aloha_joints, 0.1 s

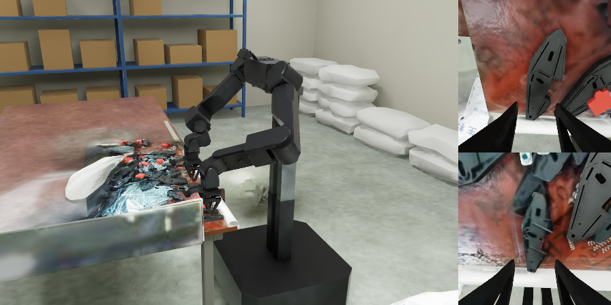R joints -45 6 85 -88 -62 -79 74, 465 19 53, 0 0 -100, 2 -100 0, 45. L joints 37 -54 -70 94 76 39 -63, 475 334 47, -1 0 -100, 2 -100 0, 43. Torso joints 60. Base. Camera 857 1685 796, -30 -89 -34, -95 32 0
[0.652, -0.939, -1.217, 1.644, 1.328, 0.678, -1.099, 0.43, -0.788, 0.110, 1.489, -1.528, -1.077, -1.381, 1.284, 0.45, 0.060, 0.000, 0.000, 0.000]

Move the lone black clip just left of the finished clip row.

[0.658, -0.939, -1.216, 1.644, 1.322, 0.678, -1.107, 0.38, -0.788, 0.110, 1.489, -1.528, -1.077, -1.381, 1.284, 0.46, 0.060, 0.000, 0.000, 0.000]
